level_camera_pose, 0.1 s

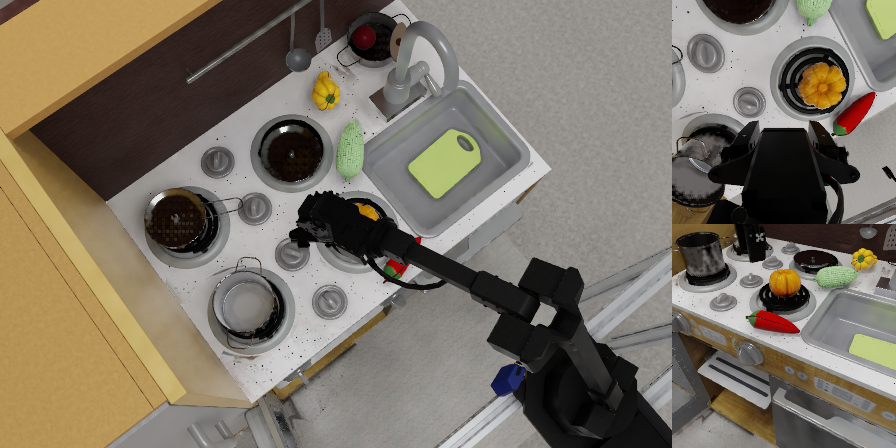R -3 975 227, 1 100 0, 100 -1 3, 54. Camera 1070, 1 97 25, 100 -1 0
R499744307501600500600499503054

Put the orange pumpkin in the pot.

R504744311500600500600500493055
